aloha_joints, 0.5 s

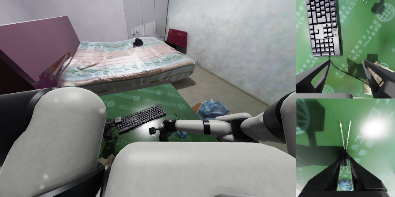R joints -29 30 -80 -100 -25 57 -48, 347 -50 17, -1 0 -100, 99 15 -1, 26. L joints -23 88 -61 -115 18 11 -27, 330 289 104, 14 -36 -92, -94 -35 0, 89. Torso joints 398. Base. Camera 63 57 695, 71 1 -71, 1 -100 -1
[-0.399, 1.529, -1.065, -2.006, 0.319, 0.184, -0.476, 0.99, -0.503, 0.519, -1.393, -1.742, -0.440, 1.003, -0.834, 0.29, 0.398, 0.000, 0.000, 0.000]

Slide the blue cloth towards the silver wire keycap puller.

[-0.399, 1.528, -1.067, -2.019, 0.319, 0.197, -0.466, 0.98, -0.607, 0.620, -1.408, -1.956, -0.398, 1.074, -0.871, 0.31, 0.398, 0.000, 0.000, 0.001]
